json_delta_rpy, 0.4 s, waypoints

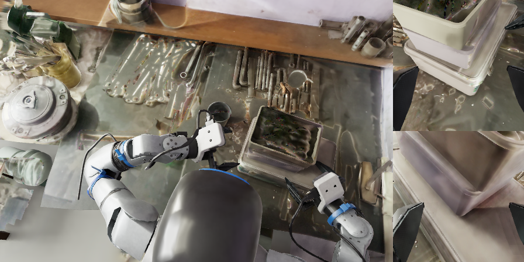R 253 -187 104, 71 61 -36, 69 -69 22, 82. L 248 2 149, 43 -81 -39, -89 -45 -6, 82. Camera -10 17 740, 42 12 -90, 29 -96 0

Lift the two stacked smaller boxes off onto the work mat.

{"right": {"position": {"x": 0.2, "y": 2.6, "z": 3.9}, "rotation": {"roll": -0.3, "pitch": -1.0, "yaw": 0.6}}, "left": {"position": {"x": 9.6, "y": -46.0, "z": -37.6}, "rotation": {"roll": 2.3, "pitch": -9.3, "yaw": 10.5}}}
